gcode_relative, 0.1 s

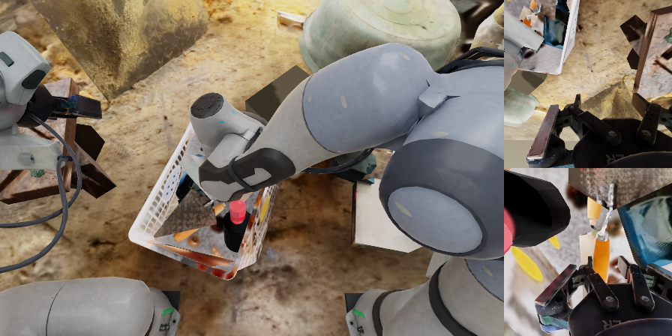R 356 81 -15, -3 -7 -100, 72 69 -7, 48. L 352 360 316, 50 -3 -87, 0 100 -3, 87. Camera 2 3 769, 45 3 -89, 1 -100 -3

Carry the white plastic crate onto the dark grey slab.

T1 G91 G1 X-0.2 Y-0.6 Z18.6 A0.0 B0.0 C0.0 S47.6
T2 G91 G1 X-3.2 Y-4.8 Z-13.3 A0.7 B3.4 C-2.0 S77.1
